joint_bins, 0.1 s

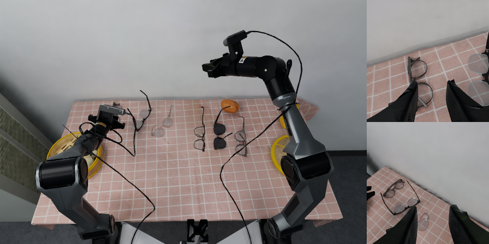R joints 16 100 -115 32 55 -25, 450 -71 413, 61 62 -49, 65 -75 -15, 32. L joints 10 96 -45 35 -20 -15, 447 326 148, 86 -5 -51, -18 -96 -22, 29. Camera -121 19 923, 56 0 -83, -1 -100 -1

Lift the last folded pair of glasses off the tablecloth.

128 128 129 128 127 128 83 126 142 100 101 160 151 73
